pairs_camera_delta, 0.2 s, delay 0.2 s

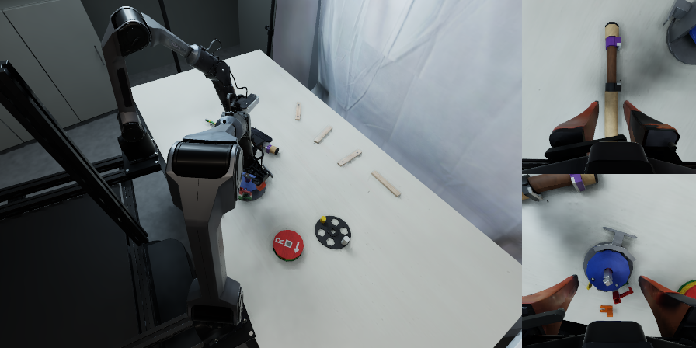R -41 2 778, 6 53 84, 73 55 -40, 99. L -72 -164 934, 28 71 65, -52 68 -52, 38. Camera 688, 1 -61 -79

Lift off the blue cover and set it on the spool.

R: position x=+0 y=-6 z=+0 rotation rx=+1.5 ry=+0.4 rz=-0.6 grip=+1 | L: position x=+0 y=+0 z=+0 rotation rx=+0.0 ry=+0.0 rz=+0.1 grip=+1
